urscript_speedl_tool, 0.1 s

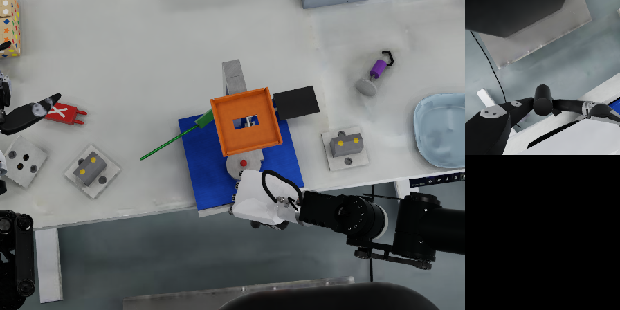R 42 1146 226, -6 99 -16, -93 0 38, 18, tips -15 125 191, -16 171 200, -26 128 150, -48 134 144, -69 139 137. L -311 952 422, 69 7 72, -67 -28 68, 97, tips 56 96 192, 55 213 197, 60 136 146, 80 139 136, 101 145 128. Camera 1181, 0 96 29, 100 0 0

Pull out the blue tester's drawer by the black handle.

speedl(in_tool([0.046, -0.022, 0.008, 0.01, -0.02, -0.01]), a=5) # right
rq_move(254) # right
set_thumb([0.000, 0.000, 0.000]) # right
set_index([0.000, 0.000, 0.000]) # right
set_middle([0.000, 0.000, 0.000]) # right
set_ring([0.000, 0.000, 0.000]) # right
set_little([0.000, 0.000, 0.000]) # right
speedl(in_tool([0.000, 0.000, 0.000, 0.00, 0.00, 0.00]), a=5) # left
rq_move(2) # left
set_thumb([0.000, 0.000, 0.000]) # left
set_index([0.000, 0.000, 0.000]) # left
set_middle([0.000, 0.000, 0.000]) # left
set_ring([0.000, 0.000, 0.000]) # left
set_little([0.000, 0.000, 0.000]) # left
